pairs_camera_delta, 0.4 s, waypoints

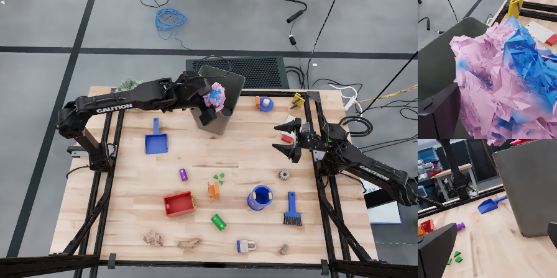R 251 -8 940, -97 -16 16, 22 -76 61, 80. L 11 -142 876, 65 -15 74, 45 86 -22, 65. Camera 1031, 0 -40 -92

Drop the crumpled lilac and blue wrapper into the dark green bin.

R: position x=+0 y=+0 z=+0 rotation rx=-0.1 ry=+0.0 rz=-0.1 | L: position x=+2 y=-57 z=+29 rotation rx=+4.9 ry=-1.8 rz=-4.7 grip=-41
